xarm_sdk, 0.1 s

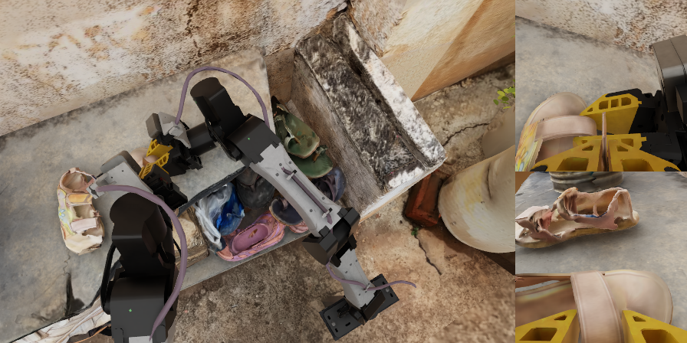R 481 57 35, 14 97 -22, 98 -16 -10, 22. L 433 65 101, 91 -18 -38, -6 -95 31, 2. Camera 147 -12 650, 32 -16 -93, -48 -87 -2
right.set_servo_cartesian([480.9, 56.8, 35.3, -156.1, -76.2, 57.4])
right.set_gripper_position(201)
left.set_servo_cartesian([433.2, 64.7, 100.8, 140.3, -60.8, 32.1])
left.set_gripper_position(21)

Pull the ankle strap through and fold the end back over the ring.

right.set_servo_cartesian([483.6, 55.1, 31.5, -159.5, -75.7, 59.7])
right.set_gripper_position(144)
left.set_servo_cartesian([432.6, 81.3, 94.8, 118.4, -41.7, 58.1])
left.set_gripper_position(0)
